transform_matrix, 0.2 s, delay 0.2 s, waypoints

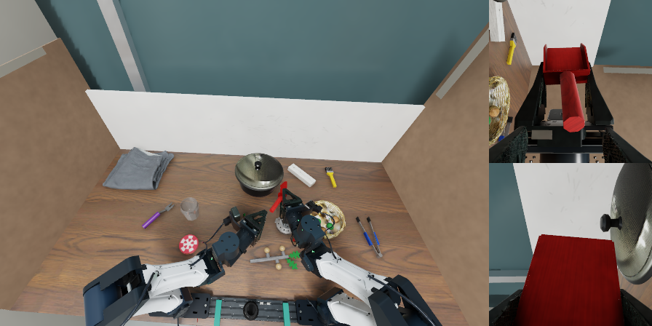R 339 -102 237, 96 28 -2, -2 -1 -100, 55. L 244 -21 241, 78 -63 -1, 1 0 100, 46. Camera -84 45 882, 67 1 -74, 5 -100 2
right matrix: 0.285 -0.020 0.958 0.339 -0.958 -0.012 0.285 -0.102 0.006 -1.000 -0.023 0.237; gripper: 0.055
left matrix: 0.626 0.010 0.780 0.244 0.780 -0.003 -0.626 -0.021 -0.004 1.000 -0.009 0.241; gripper: 0.046

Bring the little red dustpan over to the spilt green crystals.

right matrix: 0.282 -0.017 0.959 0.339 -0.959 -0.015 0.282 -0.102 0.010 -1.000 -0.020 0.237; gripper: 0.042
left matrix: 0.626 0.009 0.780 0.252 0.780 -0.002 -0.626 -0.027 -0.004 1.000 -0.009 0.242
